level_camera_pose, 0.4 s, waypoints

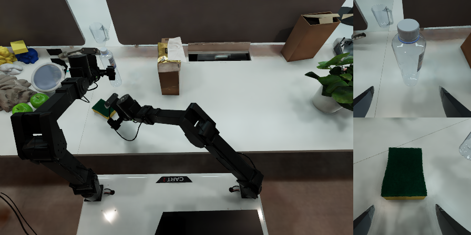R -289 803 505, -69 60 41, 52 0 86, 84. L -334 646 636, 4 53 85, 100 0 -5, 84. Camera 835, 0 86 51, 100 0 0
R428701376431560541552500586084 L417661409504553585600500495084

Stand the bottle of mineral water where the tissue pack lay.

R448695371431556545555500584085 L418670421505533594600500494085
